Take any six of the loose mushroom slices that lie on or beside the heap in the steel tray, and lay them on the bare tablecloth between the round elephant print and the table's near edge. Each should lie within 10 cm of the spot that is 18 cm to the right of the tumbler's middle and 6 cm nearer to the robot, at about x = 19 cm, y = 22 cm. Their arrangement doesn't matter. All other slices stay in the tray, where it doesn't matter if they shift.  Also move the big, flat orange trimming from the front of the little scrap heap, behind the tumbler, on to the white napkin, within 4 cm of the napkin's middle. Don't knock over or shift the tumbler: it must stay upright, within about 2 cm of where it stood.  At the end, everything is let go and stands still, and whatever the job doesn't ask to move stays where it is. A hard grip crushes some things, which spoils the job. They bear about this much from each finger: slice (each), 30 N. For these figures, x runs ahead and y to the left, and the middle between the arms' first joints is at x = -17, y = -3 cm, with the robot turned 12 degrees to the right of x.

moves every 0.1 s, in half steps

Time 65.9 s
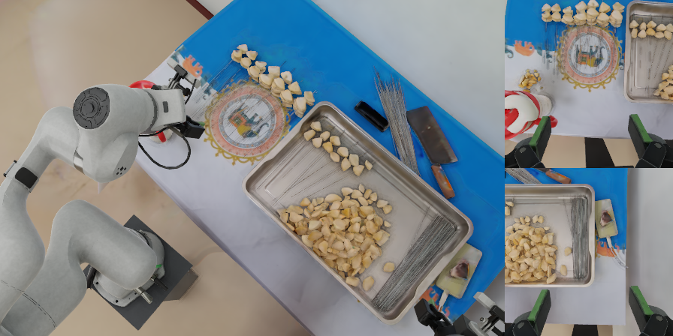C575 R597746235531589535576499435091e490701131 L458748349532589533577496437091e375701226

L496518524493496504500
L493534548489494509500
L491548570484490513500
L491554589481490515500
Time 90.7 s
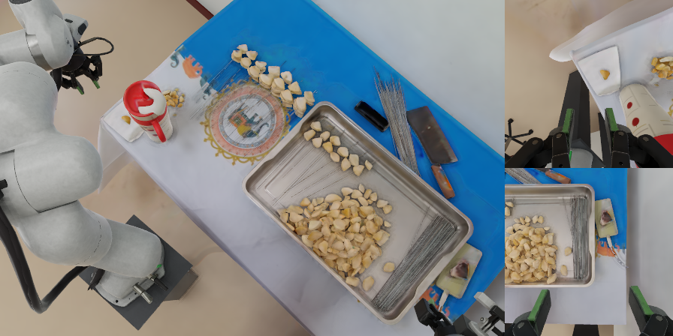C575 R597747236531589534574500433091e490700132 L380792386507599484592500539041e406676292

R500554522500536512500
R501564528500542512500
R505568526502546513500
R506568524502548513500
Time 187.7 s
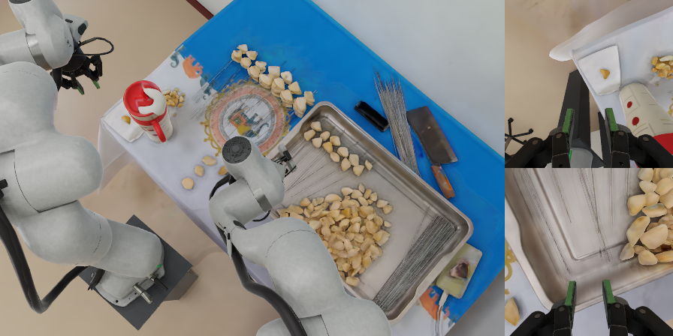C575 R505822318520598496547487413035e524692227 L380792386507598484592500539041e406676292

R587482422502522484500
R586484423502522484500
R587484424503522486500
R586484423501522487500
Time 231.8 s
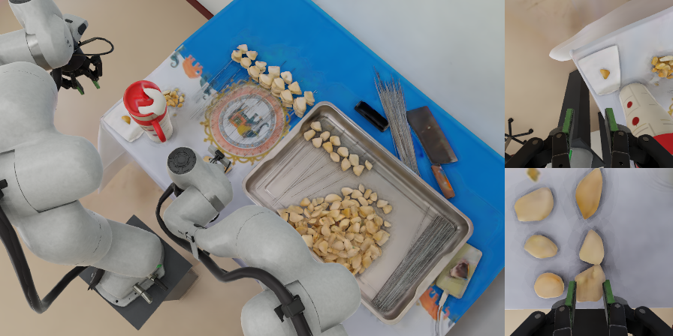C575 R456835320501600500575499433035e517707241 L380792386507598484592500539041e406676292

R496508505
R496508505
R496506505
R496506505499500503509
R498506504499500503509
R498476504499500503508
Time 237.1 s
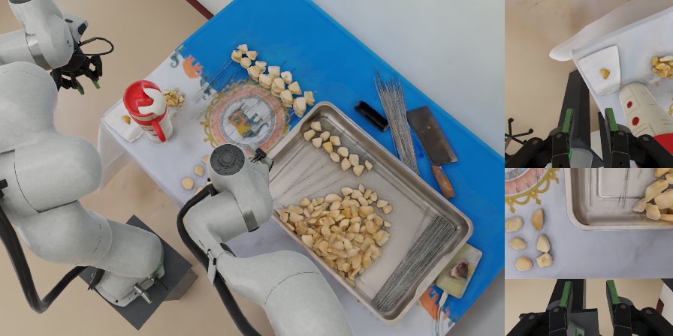C575 R483798309500600500575500433044e526681211 L380792386507598484592500539041e406676292

hold
hold
hold
hold
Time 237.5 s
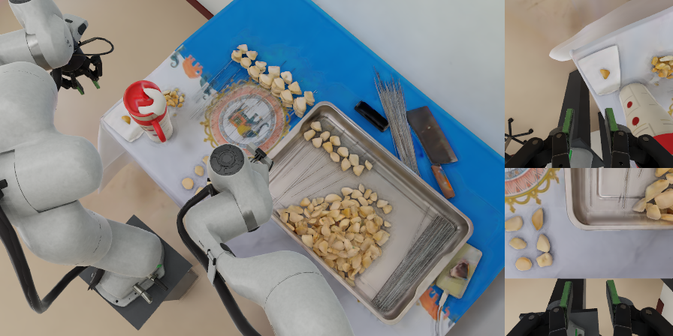C575 R483798309500600500575500434044e526681211 L380792386507598484592500539041e406676292

done
